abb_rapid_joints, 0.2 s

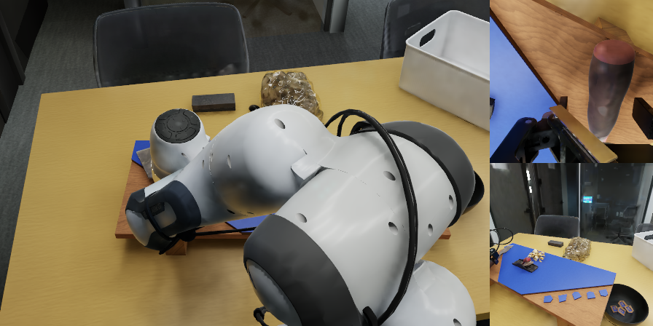R joints -10 -15 42 -152 5 161 10, 435 246 115, 34 10 -94, -31 95 -1, 68. Camera -253 185 920, 70 -9 -71, -13 -99 0
MoveAbsJ [-9.9,-14.6,42.3,-152.0,5.4,161.0,10.2], vmax, fine, tool0;
g_MoveTo 67.8;

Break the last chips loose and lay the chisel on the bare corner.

MoveAbsJ [-10.1,-13.3,42.6,-152.1,5.2,163.5,10.2], vmax, fine, tool0;
g_MoveTo 67.6;
